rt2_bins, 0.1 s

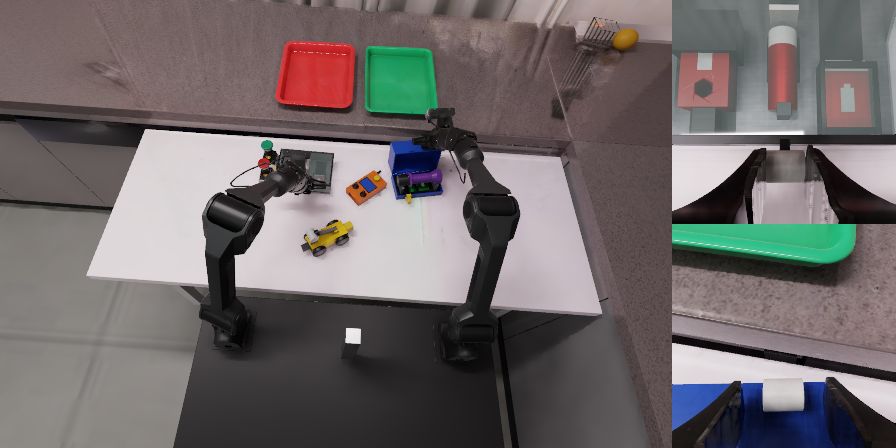R 598 -242 119, 68 13 -72, 18 -98 0, 46. L 424 155 63, 47 -1 -88, -4 -100 0, 22. Camera -179 37 995, 46 0 -89, 5 -100 2

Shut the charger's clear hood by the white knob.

0 128 128 128 128 128 128 137 128 128 128 128 128 128 209
